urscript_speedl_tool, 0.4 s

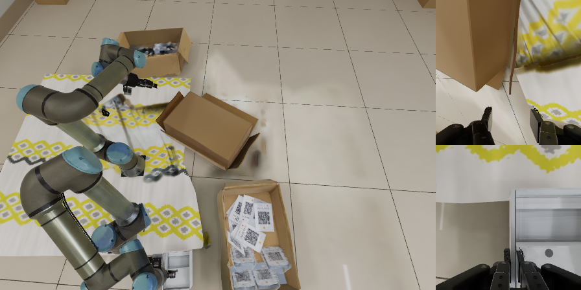R -250 1119 -133, 0 100 0, 100 0 6, 9. L -392 945 846, 62 72 31, -78 50 38, 50. Camera 1218, 0 90 43, 100 0 0

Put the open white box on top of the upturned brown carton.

speedl(in_tool([0.140, 0.136, -0.141, 0.00, 0.00, 0.00]), a=5) # right
rq_move(255) # right
speedl(in_tool([0.000, 0.000, 0.000, 0.00, 0.00, 0.00]), a=5) # left
rq_move(111) # left
